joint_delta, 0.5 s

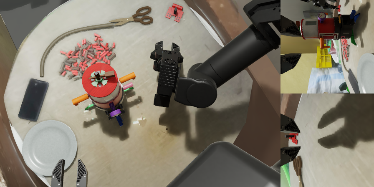R joints -65 -47 118 -112 70 51 85, 424 -273 69, 46 -47 -75, 72 70 1, 31. L joints -24 85 -97 -122 -155 44 -33, 284 170 212, 79 -59 -15, 60 80 3, 40. Camera 182 20 1005, 17 -13 -98, -61 -79 0

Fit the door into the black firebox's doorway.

R509522473604457518493501 L500500500500500500500501
